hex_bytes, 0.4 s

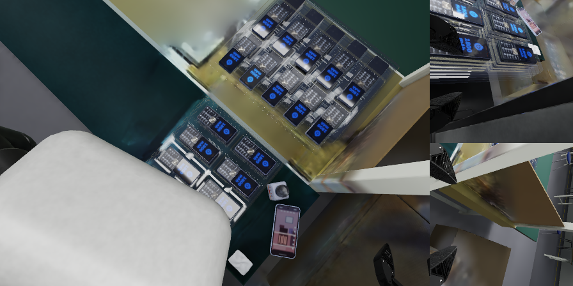R 435 632 -133, 29 57 77, 94 -3 -33, 92. L -278 829 -102, 72 65 -24, -60 42 -68, 59. Camera 891, 0 99 17, 100 0 0

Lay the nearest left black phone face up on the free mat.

80080080080080080000078682E87B8017FF7FD5BA
